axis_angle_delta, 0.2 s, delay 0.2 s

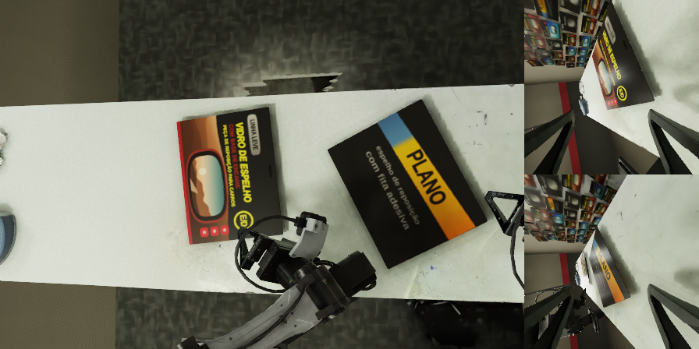R 306 -219 79, 48 72 -50, -14 -49 -86, 98. L 239 189 95, 52 68 -52, -22 -48 -85, 98. Camera 310 -209 1321, 3 31 -95, 1 -95 -31

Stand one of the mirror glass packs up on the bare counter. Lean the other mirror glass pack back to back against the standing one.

right position: -2.2 1.7 -0.3; rotation: 0.98 -0.08 0.17 11.1
left position: -0.3 -1.0 -1.0; rotation: 0.94 -0.31 -0.14 11.1
